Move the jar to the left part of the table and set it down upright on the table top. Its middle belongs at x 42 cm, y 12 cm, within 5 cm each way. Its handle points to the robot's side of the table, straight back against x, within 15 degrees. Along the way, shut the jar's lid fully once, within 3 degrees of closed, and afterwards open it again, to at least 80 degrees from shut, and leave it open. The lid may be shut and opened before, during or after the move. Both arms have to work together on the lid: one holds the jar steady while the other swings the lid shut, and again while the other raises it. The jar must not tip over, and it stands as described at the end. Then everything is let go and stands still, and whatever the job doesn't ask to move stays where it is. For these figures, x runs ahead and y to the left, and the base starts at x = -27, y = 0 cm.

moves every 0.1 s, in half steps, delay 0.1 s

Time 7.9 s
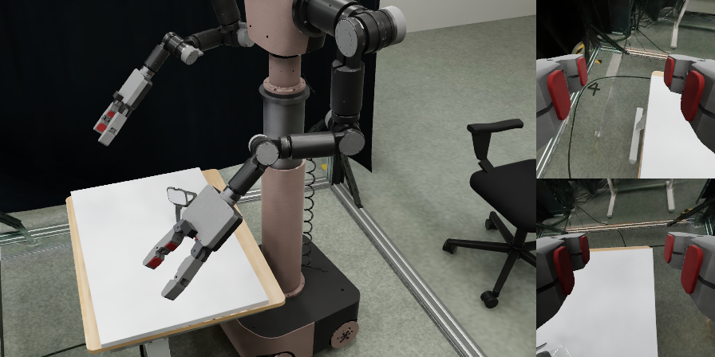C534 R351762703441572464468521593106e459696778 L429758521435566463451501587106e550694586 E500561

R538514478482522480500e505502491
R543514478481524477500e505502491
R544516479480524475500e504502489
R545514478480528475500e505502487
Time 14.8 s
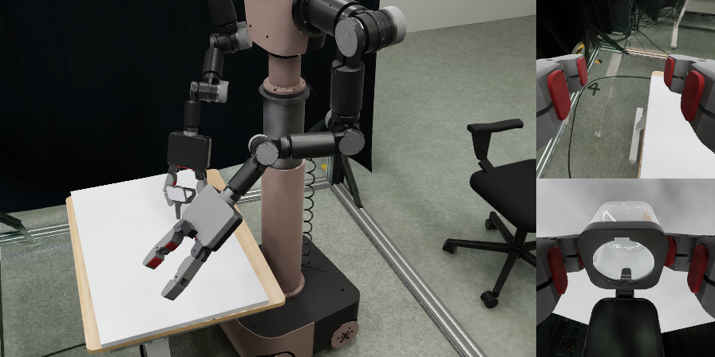C534 R423813669489594468594499466057e454695756 L429758521435566463451501587106e550694586 E500561

R500484500
R500480500
R500476500
R500474500
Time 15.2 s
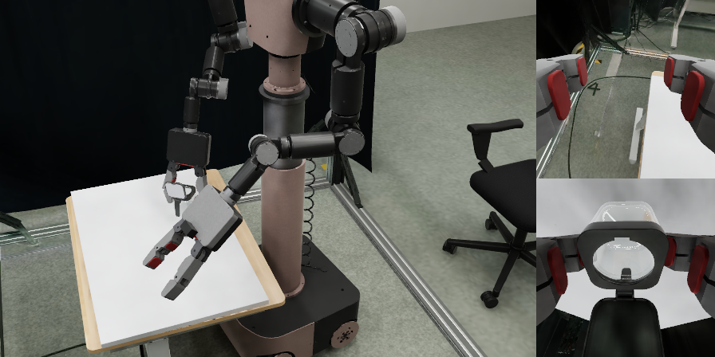C534 R423809669489594468594499466058e455696757 L429758521435566463451501587106e550694586 E500561

R500474500
R500486500
hold
hold
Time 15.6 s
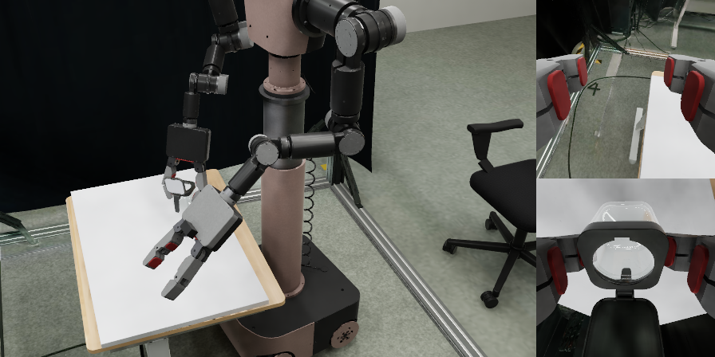C534 R423806670489594468594500466058e455696757 L429758521435566463451501587106e550694586 E500561

hold
hold
R503500499500498500490e499500502
R506502497500492500490e494500499
R513506494501484498490e488498493
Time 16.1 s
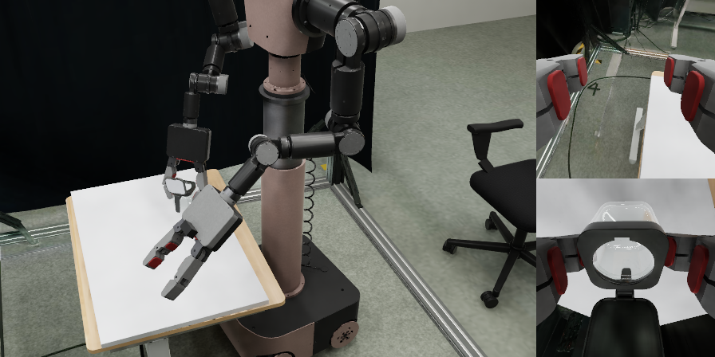C534 R424806670490594468595499468058e455696757 L429758521435566463451501587106e550694586 E500561

R519510490503476499490e483496486
R523512488503472499490e479494481
R526512487504466498490e474492478
R525510489504462498490e468488475
